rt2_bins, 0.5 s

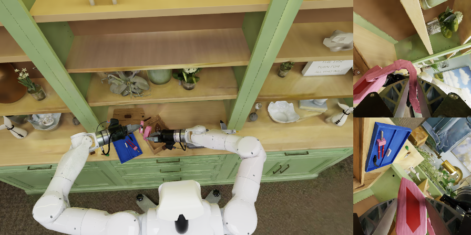R 497 151 192, 17 97 -20, -73 26 64, 44. L 487 185 307, 38 -90 -20, -27 -32 91, 11. Camera -85 4 1265, 54 -2 -84, -7 -100 -2

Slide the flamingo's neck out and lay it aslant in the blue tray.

0 131 115 124 119 176 104 255 133 156 87 174 117 115 255
